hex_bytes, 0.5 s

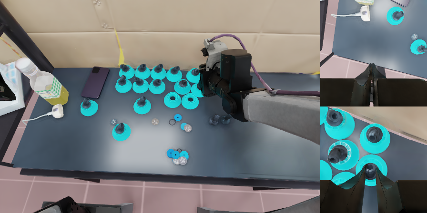R 136 521 353, -25 58 78, 95 1 30, 16. L -330 321 195, -11 88 47, 97 0 22, 0. Camera 578, -2 89 45, 100 2 0

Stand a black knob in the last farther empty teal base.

7FD8018028047FA80A95E800800800800800800FFF
